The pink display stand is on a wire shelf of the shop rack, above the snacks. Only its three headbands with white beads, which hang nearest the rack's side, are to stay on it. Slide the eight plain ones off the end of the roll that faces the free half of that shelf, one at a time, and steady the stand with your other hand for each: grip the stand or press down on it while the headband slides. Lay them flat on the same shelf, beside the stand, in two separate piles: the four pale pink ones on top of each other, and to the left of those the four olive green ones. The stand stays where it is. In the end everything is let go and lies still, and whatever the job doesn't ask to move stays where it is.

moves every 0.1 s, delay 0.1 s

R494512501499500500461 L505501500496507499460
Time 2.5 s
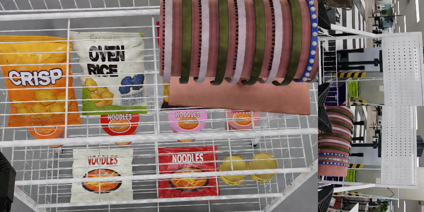C567 R562627294484500599599496516095e565620145 L440629304497505600600504503094e432625154

R488523501499500500461 L510501501492513497460
R484529502499500501466e518502503 L516498503492513496460e467497514
R484530503498499501481e525503505 L525498504492512495468e469500520
R483531504498498500495 L530500504491509495484
R485529506 L531499505492506495492
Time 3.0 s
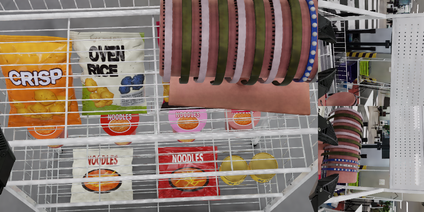C567 R556638295484502599599496516057e569621147 L449631305518519597598494483047e423625159

R486529507498500501500e516508513 L533498506493505495500
R486529508e523508515 L532499506493503495500
R485528510498498500500 L532499506494502495500e505512528
R485529511 L533500506494501495500e505511529
R488527513498500500500e513511522 L532503506493501497500
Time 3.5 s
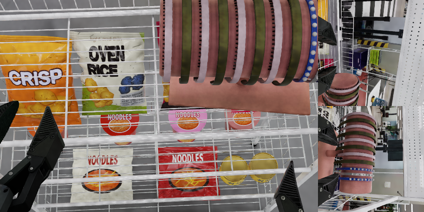C567 R549653298483505598598497517057e574626154 L465631308526530592596482479042e425632172

R489528515e518511524 L533503507494500497500
R488526517498498500500 L532502508494499497500
R488526518497499500500 L533504507493499498500e516508531
R491524520498499500500e509510528 L532503508494499499500e511505533
R492523521498499501500e513510531 L531506509495499501500
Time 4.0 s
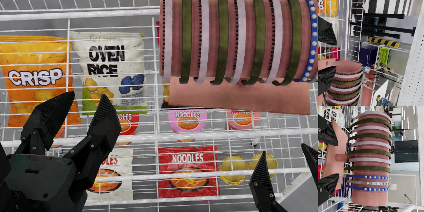C567 R544666306483509598598498518057e576631165 L481633312526539588595475483042e435638188

R493521524497499500500 L532506510495498502500
R492519525 L532506510494498503500
R496511516e507504521 L520503506497499502500e504499523
R497509514498499500500e512502520 L516504507498499504500e495497525
R497510517497498499500 L513510509496498508500
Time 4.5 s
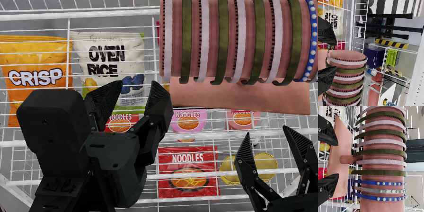C567 R541675316482512598598499518057e579635179 L494635317521547586597477489042e444639202

R496508518 L521506508496500506500
R498505510 L512503505498500503500e499497518
R498504508499500501500e507500512 L505503504499500504500e490496519
R498503510e509499513 L501505506499500507500
R498502510499499500500 L505504505498500506500
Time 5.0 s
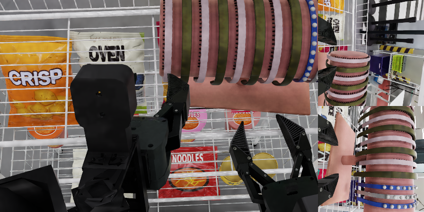C567 R540679322481515597598500519057e580636186 L499638321515553584599486491042e444637212

R498502508 L505503504498500504500
R499503507 L505503503499501503500e487494518
R499503507499500500500 L503503503499500504500e482493520
R498503507e506499510 L500504505499500506500
R498501507499499500500e508498510 L503503503499501503500
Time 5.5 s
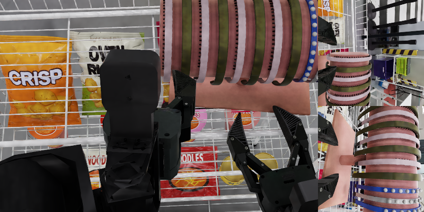C567 R539680326481516597598500520057e581637190 L501639323510556582599494492042e442635220

R499500504 L501502502
Le494497505
Le494498505
hold
hold
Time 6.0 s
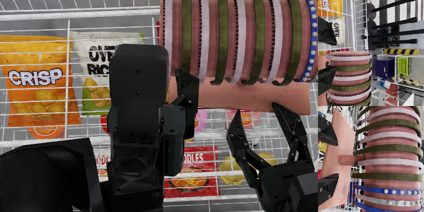C567 R539680328480517596598500520057e582636193 L501640323510557582600495491042e441634222

hold
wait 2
R499501510
R498502519
R498503524
R499504523
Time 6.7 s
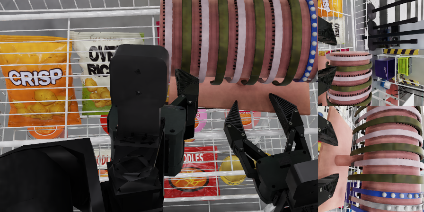C567 R538680333480517596598500521057e581637196 L501640323510557581600495491042e441634222

R500503515
R500503511
R498504511e502498515
R498502512e503497516
R499502510
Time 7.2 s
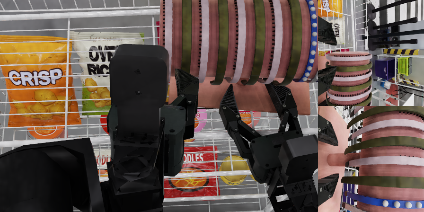C567 R537682340480517596598501521057e578637204 L501640323510557581600495491042e441634222

R499503507
R499502507
R499502505
R499501505e504497509
R499502506e504497511
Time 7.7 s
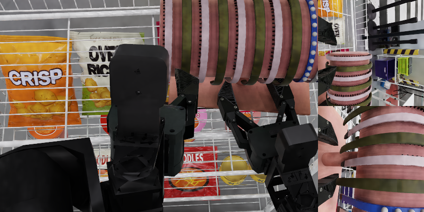C567 R536682344480517596598500520057e577636209 L501640323510557581600496491042e441634222

R500501505
R500502501499501500460
R500502499499501500460
R499500500500500500460
R500501499500500500471
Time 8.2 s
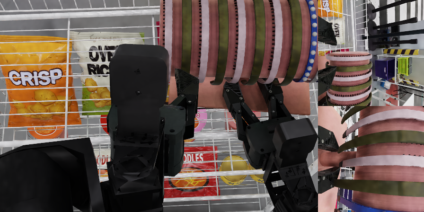C567 R536683345480518596598500520027e578636211 L501640323510557581600496491042e441634222

R500501499500501500475
R500501499500501500475
R500501500500500500475
hold
hold
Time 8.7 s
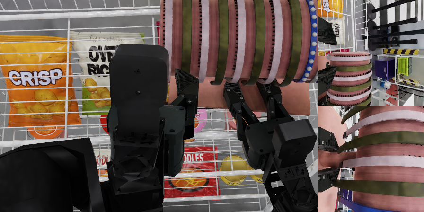C567 R536683345480517597598500520026e578636211 L501640323510557581600496491042e441634223

hold
hold
L504507510500500501482
L508514520500501501482
L507513518500501500487e489492516
L503509512500500500495e486492514
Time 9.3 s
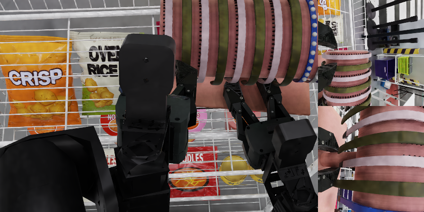C567 R536683345480517597598500520026e578636211 L503643328510557581599496490028e441633225

L500505508
L502503503
L501501501500501500474
L500500500500501500474e494497504
L500500501500500500483e495497503
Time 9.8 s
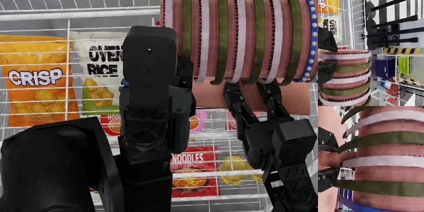C567 R536683345480517597598500520026e578636211 L503645331510557581599496490012e438631228

L500500501500500500493
L501500500500500500493
L501500500500500500493
L493500500
L484499500
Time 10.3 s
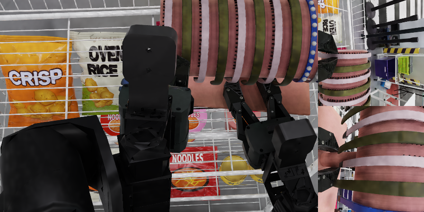C567 R536683345480517597598500520026e578636211 L503645331510557581599496490007e436630229

L479499501
L480499501e478495500
L480498502502503507493e476490507
L480495503504507515493
L483494503505508517493
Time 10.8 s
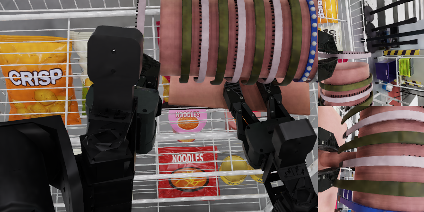C567 R536683345480517597598500520026e578636211 L493645331508557582599504487007e427627229

L484496504505508517493
L486498504505508518493
L486498505505508518493
L488501505504508517493
L488502506504508517493
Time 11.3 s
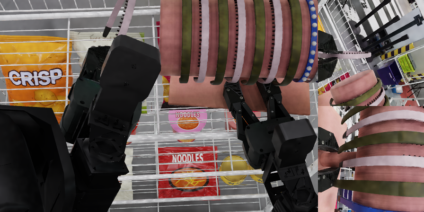C567 R536683345480517597598500520026e578636211 L485645333503553585590536475007e419620235

L490505506505508517493
L491506506505507517493
L493509505504508518493
L493510506504508518493
L493513506504507518493
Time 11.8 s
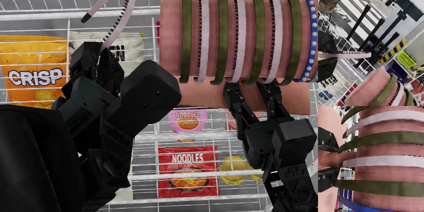C567 R536683345480517597598500520026e578636211 L480648336499547588567566466007e415613241

L495515505504507518493
L496518505504508518493
L496520505504508517493
L497523504504507517493
L499524504504507518493
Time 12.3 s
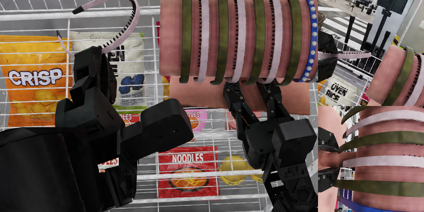C567 R536683345480517597598500520026e578636211 L478658339497540592537586464007e416608247

L503526502503507517493
L501523502503506514493
L500519501502505511493
L501515501502503509493
L502512501502503506493
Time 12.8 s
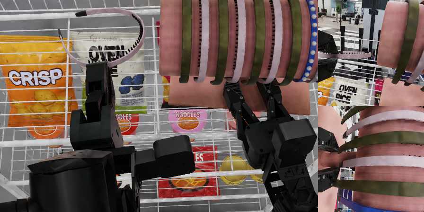C567 R536683345480517597598500520026e578636211 L479669339497536593512593465007e420607250

L501510501501502505493
L499508502501501505493
L502506501501502504493
L499507501501502504493
L500506501501502503493
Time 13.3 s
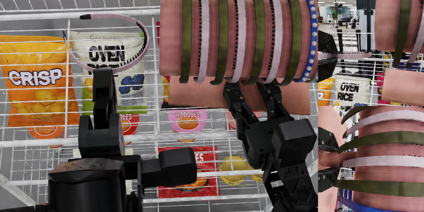C567 R536683345480517597598500520026e578636211 L480673339498534594503594466007e424608251

L501506501501501503493
L501503501
Le502496504
Le500496503
L500498502
